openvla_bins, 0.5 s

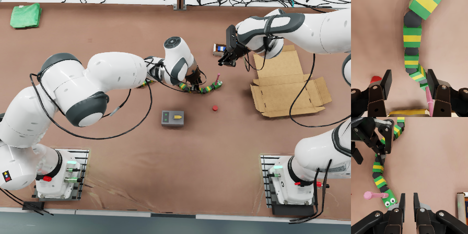R 225 -269 1120, -51 30 81, 5 -93 37, 15. L 122 -153 1159, 38 37 85, 12 -93 35, 56. Camera 1094, -1 -35 -94

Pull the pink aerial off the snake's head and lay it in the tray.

119 148 113 129 118 129 45 128 128 128 128 128 128 163
